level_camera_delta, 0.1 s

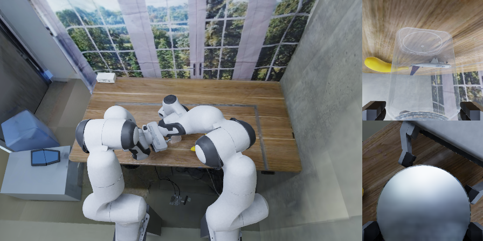R -61 1102 626, 3 100 1, -81 2 59, 77. L -110 1136 594, 88 24 41, -42 0 91, 78. Camera 1235, -1 86 52, 100 2 0

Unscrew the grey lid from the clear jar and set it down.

R480503504498468503485 L511504508499501501495
